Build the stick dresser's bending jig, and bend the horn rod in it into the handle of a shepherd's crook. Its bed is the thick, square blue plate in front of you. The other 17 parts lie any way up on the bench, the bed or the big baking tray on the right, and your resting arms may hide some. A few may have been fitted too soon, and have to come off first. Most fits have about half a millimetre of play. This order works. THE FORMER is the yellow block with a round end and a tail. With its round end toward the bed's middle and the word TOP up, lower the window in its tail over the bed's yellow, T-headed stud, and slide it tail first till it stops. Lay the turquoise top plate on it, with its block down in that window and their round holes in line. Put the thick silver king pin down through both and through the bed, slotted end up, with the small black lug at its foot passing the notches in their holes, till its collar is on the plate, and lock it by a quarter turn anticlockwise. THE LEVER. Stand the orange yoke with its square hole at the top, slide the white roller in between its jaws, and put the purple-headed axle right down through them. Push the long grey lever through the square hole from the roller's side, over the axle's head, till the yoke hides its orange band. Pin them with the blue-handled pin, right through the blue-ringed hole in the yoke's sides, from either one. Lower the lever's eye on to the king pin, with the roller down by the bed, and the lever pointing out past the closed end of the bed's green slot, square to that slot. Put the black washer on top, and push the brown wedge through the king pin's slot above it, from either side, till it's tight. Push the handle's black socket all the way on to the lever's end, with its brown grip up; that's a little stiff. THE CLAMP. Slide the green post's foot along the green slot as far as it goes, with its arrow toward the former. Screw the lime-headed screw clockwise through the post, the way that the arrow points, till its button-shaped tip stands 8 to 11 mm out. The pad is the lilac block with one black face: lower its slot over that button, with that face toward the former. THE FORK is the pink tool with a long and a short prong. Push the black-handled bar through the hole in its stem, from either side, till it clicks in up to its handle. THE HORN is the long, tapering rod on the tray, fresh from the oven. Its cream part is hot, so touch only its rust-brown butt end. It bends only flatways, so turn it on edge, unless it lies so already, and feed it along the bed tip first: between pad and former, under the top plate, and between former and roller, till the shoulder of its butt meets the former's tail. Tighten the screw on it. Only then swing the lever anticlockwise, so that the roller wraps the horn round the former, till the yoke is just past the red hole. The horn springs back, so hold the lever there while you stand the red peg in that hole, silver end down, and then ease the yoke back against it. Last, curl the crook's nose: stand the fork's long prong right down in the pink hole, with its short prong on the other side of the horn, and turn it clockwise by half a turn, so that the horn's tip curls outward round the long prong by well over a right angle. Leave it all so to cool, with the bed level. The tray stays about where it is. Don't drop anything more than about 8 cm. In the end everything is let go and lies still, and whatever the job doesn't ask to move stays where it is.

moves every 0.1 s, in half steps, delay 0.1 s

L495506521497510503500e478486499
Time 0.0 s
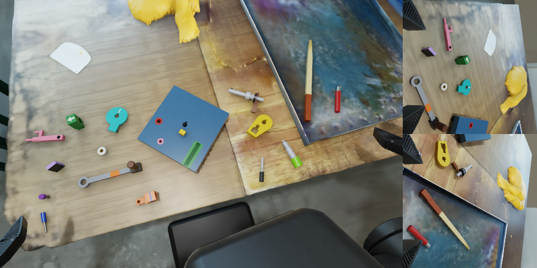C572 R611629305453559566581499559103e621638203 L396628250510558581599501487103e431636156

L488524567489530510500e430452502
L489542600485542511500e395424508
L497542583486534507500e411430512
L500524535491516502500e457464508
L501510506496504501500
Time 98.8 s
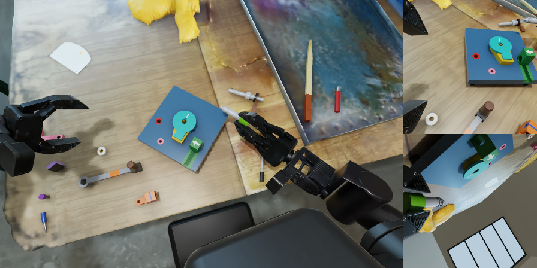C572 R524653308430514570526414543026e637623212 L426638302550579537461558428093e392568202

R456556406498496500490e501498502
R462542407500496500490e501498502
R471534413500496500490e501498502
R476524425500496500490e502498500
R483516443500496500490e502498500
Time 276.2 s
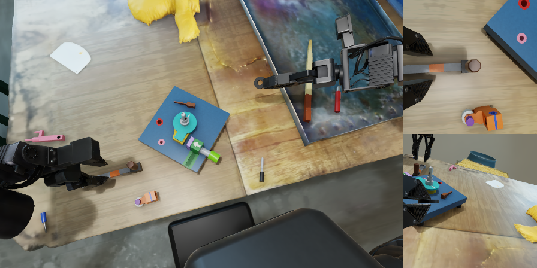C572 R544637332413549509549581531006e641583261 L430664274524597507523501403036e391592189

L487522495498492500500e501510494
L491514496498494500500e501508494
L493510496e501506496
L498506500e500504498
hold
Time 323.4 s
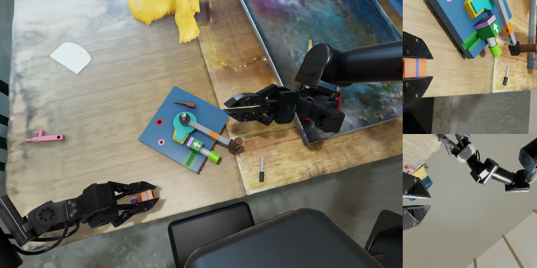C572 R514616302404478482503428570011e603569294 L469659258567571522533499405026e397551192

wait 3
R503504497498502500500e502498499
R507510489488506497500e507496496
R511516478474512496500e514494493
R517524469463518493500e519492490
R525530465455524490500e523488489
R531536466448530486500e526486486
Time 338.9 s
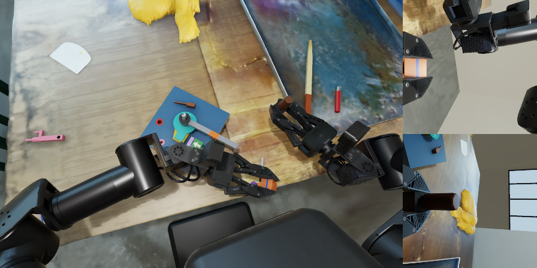C572 R551642318439518577578498562026e629568275 L548649263590529469468496405026e416619238

L470576575537530560490e551408606
L457560588533522559490e549404589
L452540590530516554490e545410570
L458522576525510541490e536426549
L472508549515504524490e522452528
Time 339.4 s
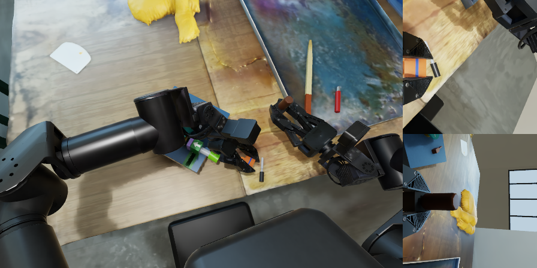C572 R551642318439518577578498562026e629568275 L538663281559574467452500413026e426602258

L486502524506502512490e510480511
L496500509
L501500504
hold
hold
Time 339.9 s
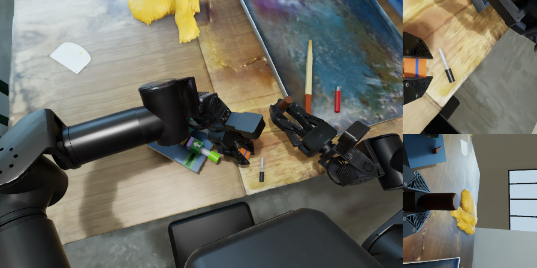C572 R551642318439518577578498562026e629568275 L537664284555578469451500413026e429597261

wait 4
L499494504500498498490
L501488506
L501482506499498496490
L501480506
L496488507
L495496505
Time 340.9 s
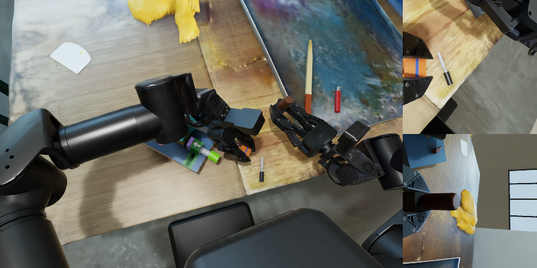C572 R551642318439518577578498562026e629568275 L537661286557576469452501412026e428597260

L495498503
L495498503
L496498501
L496498501
hold
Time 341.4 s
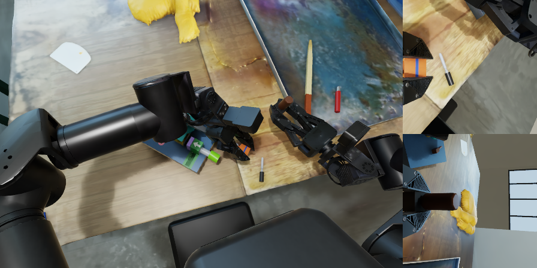C572 R551642318439518577578498562026e629568275 L536660286557576469452500412026e428597260

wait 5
L500500500500498500490
hold
L497500503
L497498503
L495500505
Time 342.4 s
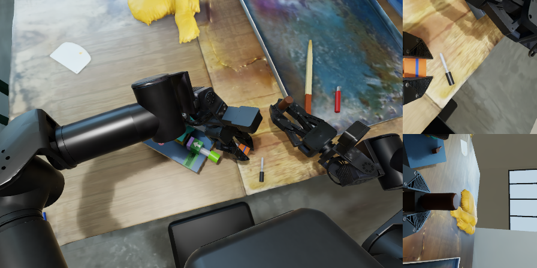C572 R551642318439518577578498562026e629568275 L535660286557576470452501412026e427596260

L495500505
L495500505
L495500503
L495500505
L495500505
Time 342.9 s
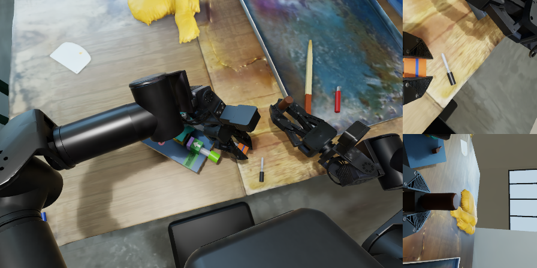C572 R551642318439518577578498562026e629568275 L534660287557576469452500412026e427596260

L495500505
L495500505
L493500504
L493500504
L495500505
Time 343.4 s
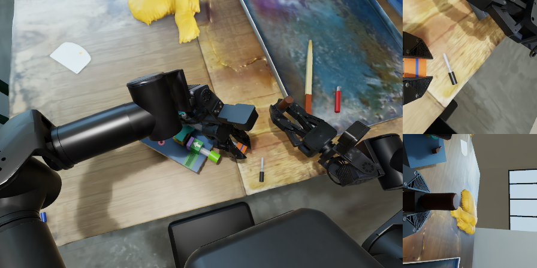C572 R551642318439518577578498562026e629568275 L533660287557576469452500412026e426596259

L495500505
L497502503
L497502503
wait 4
L500496500499500498490
L500490500497500495490
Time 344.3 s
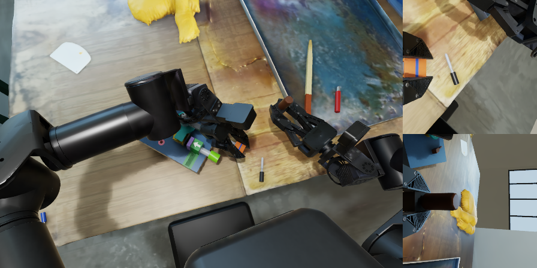C572 R551642318439518577578498562026e629568275 L533660288557576470452501412026e425596259

L502486499496500493490
L502484499496500491490
L502484499496500491490
L500486498496500493490
L500490498
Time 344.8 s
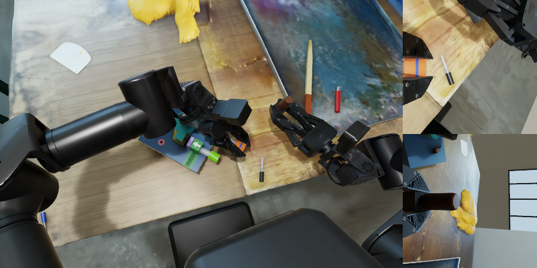C572 R551642318439518577578498562026e629568275 L533656288562571467452501412026e424597258

L500496498
L502498499
hold
L503498497
L503498497
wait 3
L496500501
L488500506
L486500509
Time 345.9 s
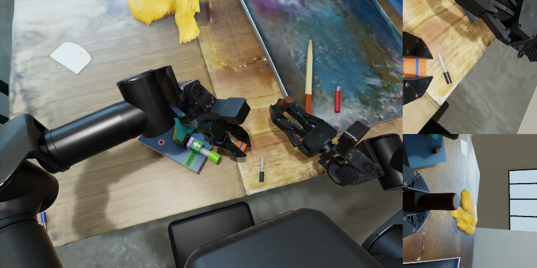C572 R551642318439518577578498562026e629568275 L532656288563570466452501412026e424598258

L483502510
L483502510
L483502512
L480504516
L480504516
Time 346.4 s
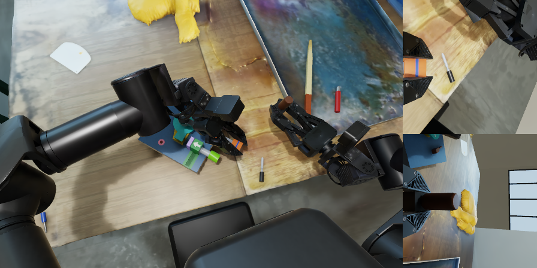C572 R551642318439518577578498562026e629568275 L529655289563570466452501412026e423598257

L482504514
L483504512
L481504512
L483502512
L480504514
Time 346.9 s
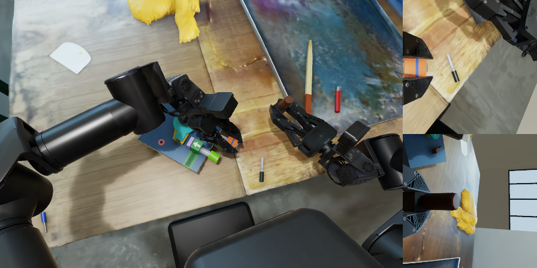C572 R551642318439518577578498562026e629568275 L527655290563570466451501413026e422597256

L478504515
L480504514
L482504514
L482504514
L483502510
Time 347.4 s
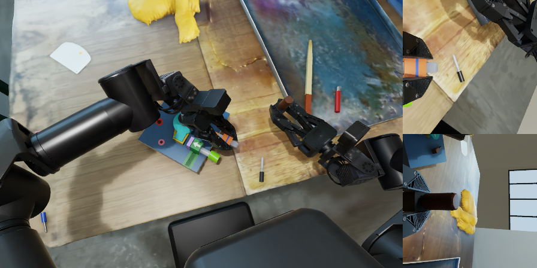C572 R551642318439518577578498562026e629568275 L523656293563570466452501412026e421597255

L483502510
L483502510
L488502507
L488502507
L488502507
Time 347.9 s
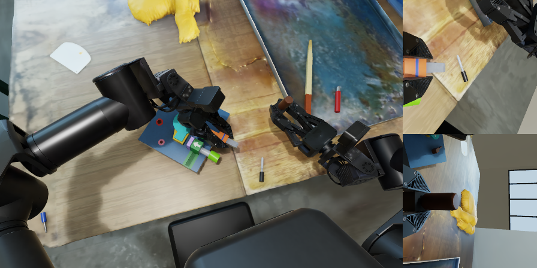C572 R551642318439518577578498562026e629568275 L520656294563570466452501412026e420597255

L488502509
L490502508
L490502508
L490502508
L490502506
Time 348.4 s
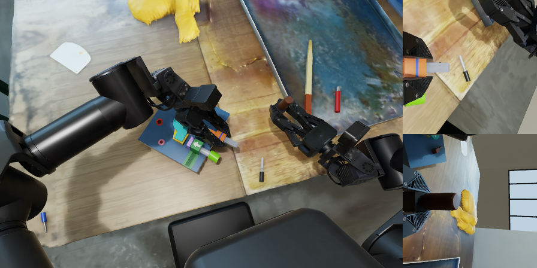C572 R551642318439518577578498562026e629568275 L518656295563570466452501412026e420597254

L490502506
L490502506
L490502506
L492502506
L492502506
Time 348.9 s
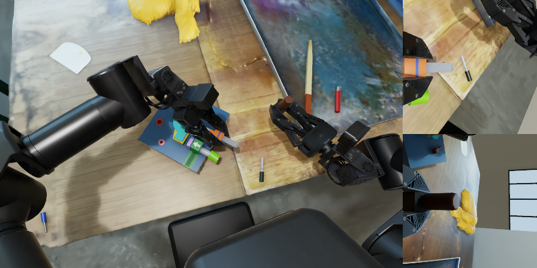C572 R551642318439518577578498562026e629568275 L517656296563570466452501412026e419597254

L493502504
L493502504
L491502504
L490502506
L492502506
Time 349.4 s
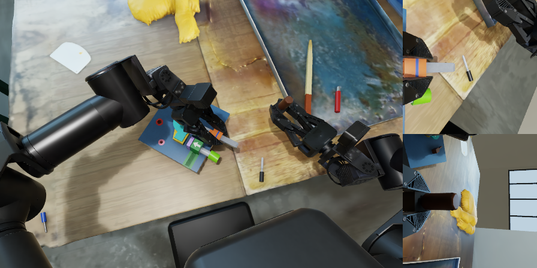C572 R551642318439518577578498562026e629568275 L516656296563570466452501412026e419597254

L492502506
L493502504
L493502504
L495502503
L497500503
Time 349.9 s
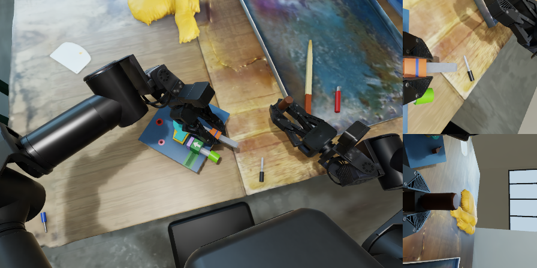C572 R551642318439518577578498562026e629568275 L515656297563570467452501412026e419597254

L497500503
L497502503
L497502503
hold
hold
hold
L498500501
L496500501
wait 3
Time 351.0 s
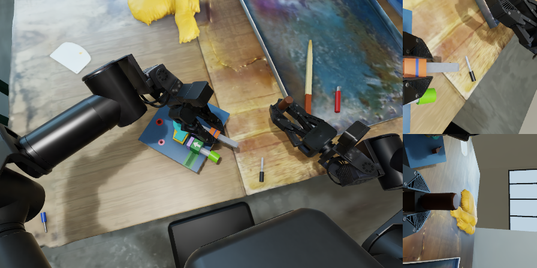C572 R551642318439518577578498562026e629568275 L514656297563571467452501412026e419597254

hold
L500500500500500500522
L500500500500500500522
L500500500500500500520
L500500500500500500508
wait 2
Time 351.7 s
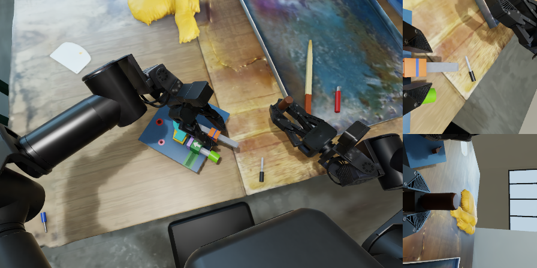C572 R551642318439518577578498562026e629568275 L515656297563571467452501412046e419597254

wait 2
L500492500
L498486501
L500472500
L500462500
L502456500
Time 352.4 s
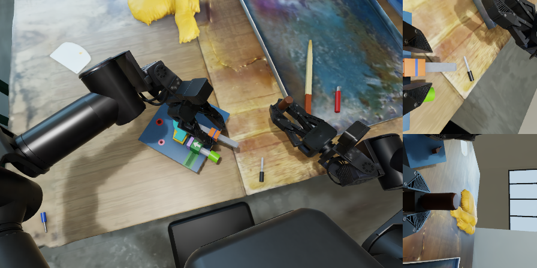C572 R551642318439518577578498562026e629568275 L514651297563571467452501412046e418596254

L502458500
L500474498
L500490500
hold
hold
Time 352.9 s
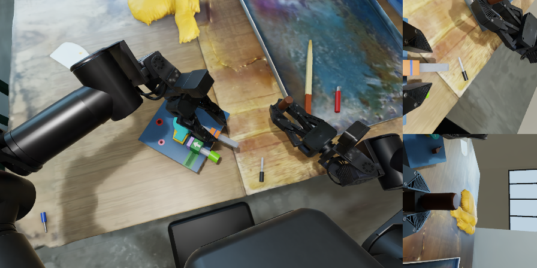C572 R551642318439518577578498562026e629568275 L514646298563571467452501412046e418590254

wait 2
L479494530504496511500e504484507
L424470597514482538500e516446518
L383430649523470553500e525416524
L405410628521472540500e522422520
L459444560512486517500e512458509
L495484513
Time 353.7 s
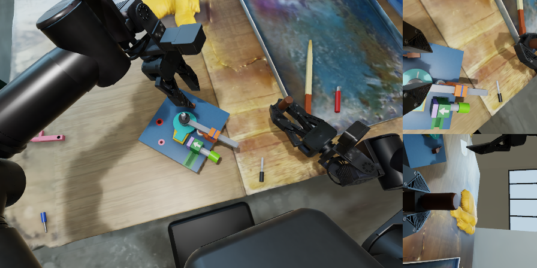C572 R551642318439518577578498562026e629568275 L495635321543589486469500405046e421581258

hold
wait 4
L488542518501496506500e509510506
L464616547506490520500e521526515
L456638547505490522500e525532518
L476582517499496512500e514520509
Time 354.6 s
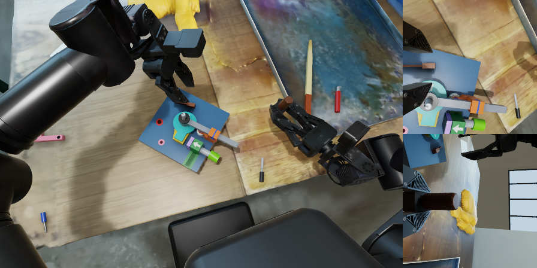C572 R551642318439518577578498562026e629568275 L489652328534594491473500404046e424581259

L493522503
hold
hold
hold
L502506499500500500484
L504512499500500500484
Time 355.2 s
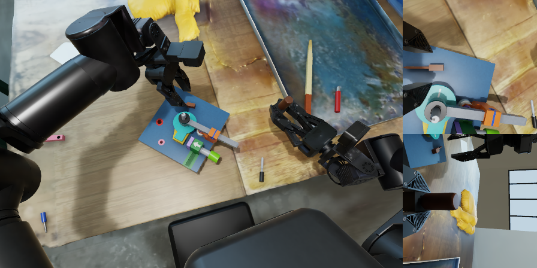C572 R551642318439518577578498562026e629568275 L489654329532594491474500403043e425584260

L507516497500500500487
L507518496500500500495
L505512497
L505512497
L504512499
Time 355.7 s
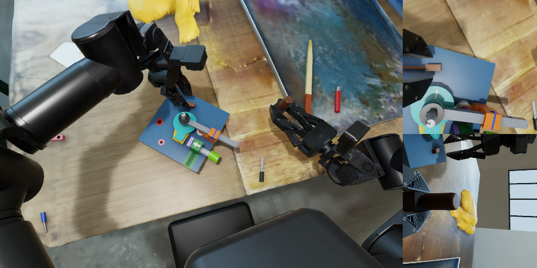C572 R551642318439518577578498562026e629568275 L490657328533594491474500403031e426585260

L504512499
L504512499
L502512499
L502510499
L502508499
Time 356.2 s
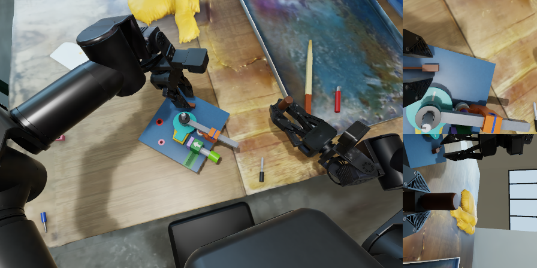C572 R551642318439518577578498562026e629568275 L491660328533594491474500403031e426586261

L502508499
L502510499
L502508499
L502508499
L502506499
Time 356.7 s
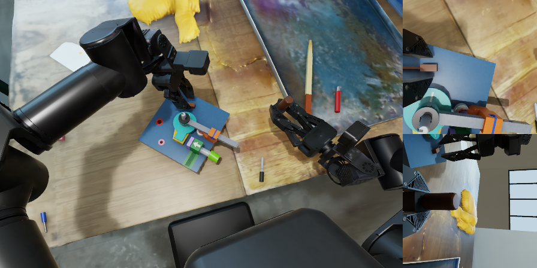C572 R551642318439518577578498562026e629568275 L492661328533594491474500403031e426587261

L502508499
L502506499
L502506499
L502506500
L502506499
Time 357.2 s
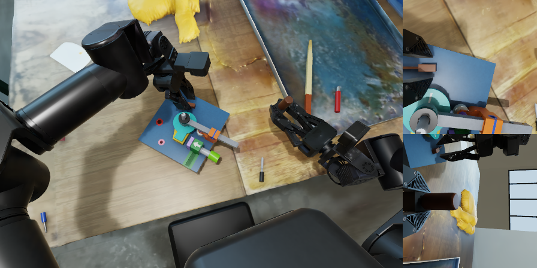C572 R551642318439518577578498562026e629568275 L492662328532594491474500403031e427587261

L500506498
L502506499
L502508500499500498500
L502506500
L500504498
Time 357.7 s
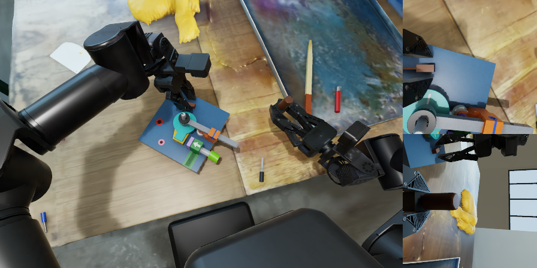C572 R551642318439518577578498562026e629568275 L492663328533594491474500403031e427588261

hold
hold
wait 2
L500500500500500500469
L500500500500500500469
L500500500500500500479
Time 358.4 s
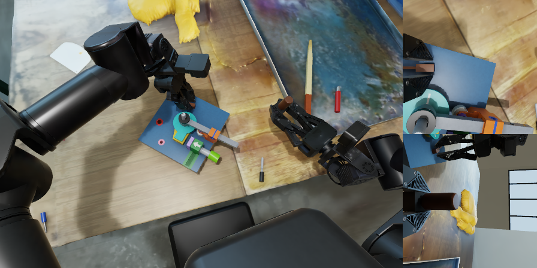C572 R551642318439518577578498562026e629568275 L493664328533594490474500404011e427588261

L500500500500500500489
L500500500500500500489
L500500500500500500489
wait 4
L500492500
L500484500
L500462502
L500444502
L499434504
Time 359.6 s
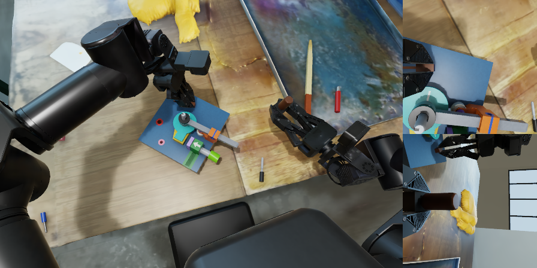C572 R551642318439518577578498562026e629568275 L493658327533594490474499403012e427585261

L499434504
L499436504
L499436504
L499460504
L499484504
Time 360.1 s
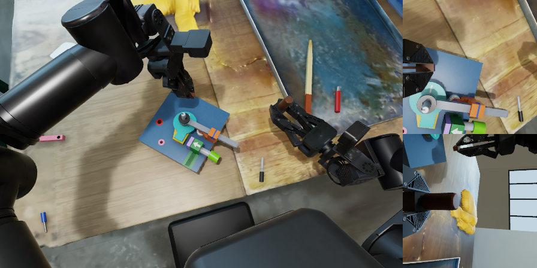C572 R551642318439518577578498562026e629568275 L493644328533594491474500404012e426579261

hold
hold
L507502489500502502490e498500500
L524510460501510504490e495502497
L544518426504520509490e489506493
L554524402504528509490e487508493
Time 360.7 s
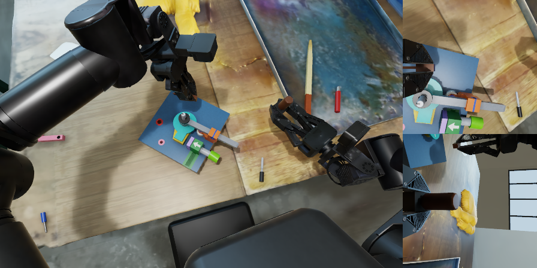C572 R551642318439518577578498562026e629568275 L497646320529595489468499405012e425579260

L553522395506530508490e487510493
L538518408506524508490e487508493
L525510436503516505490e493506494
L510502474502506500490e497504497
L503500497
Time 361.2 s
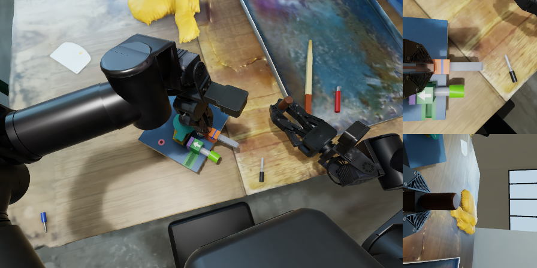C572 R551642318439518577578498562026e629568275 L505649301522597488452500412012e423580259

hold
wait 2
L499500504
L497500503
L495500505
L495502505
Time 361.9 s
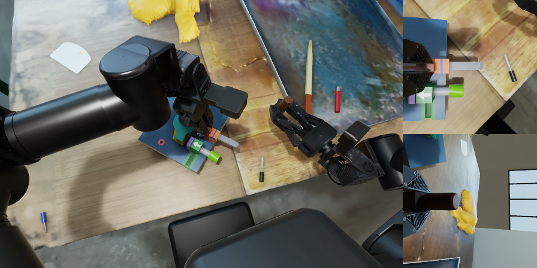C572 R551642318439518577578498562026e629568275 L505649302523597488452501412012e422581258

L495502503
L496502501
L496502501
L493502503
L493502503
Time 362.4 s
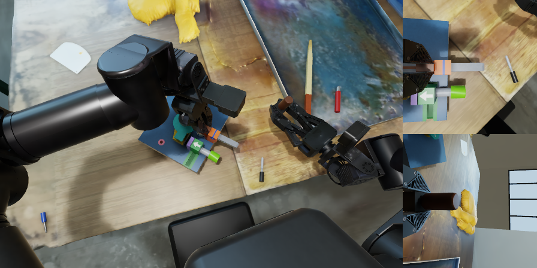C572 R551642318439518577578498562026e629568275 L504649303523597489452501412012e422581258

L493502503
L493504503501500502490
L494504501
hold
hold
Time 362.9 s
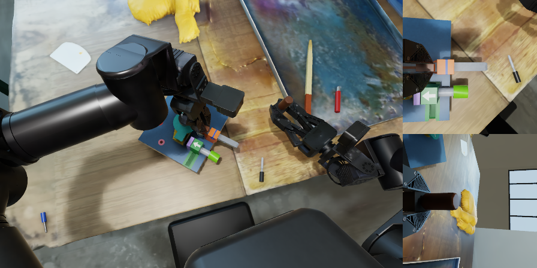C572 R551642318439518577578498562026e629568275 L503649303522597489452501412012e422581258

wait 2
L500500500
hold
L500500502
L498500501
L495500503
L495500503
L495500503
L496500501
